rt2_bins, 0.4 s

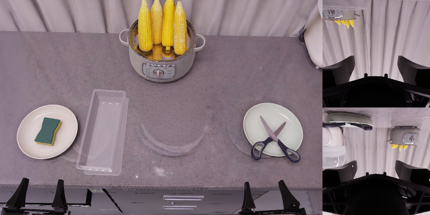R 185 -289 127, 100 5 -6, -5 100 -3, 86. L 184 290 153, 100 -5 8, 5 100 -2, 86. Camera 16 -8 856, 49 -1 -87, 0 -100 1

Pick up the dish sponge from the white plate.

0 134 116 123 109 160 112 0 144 135 133 139 164 139 0
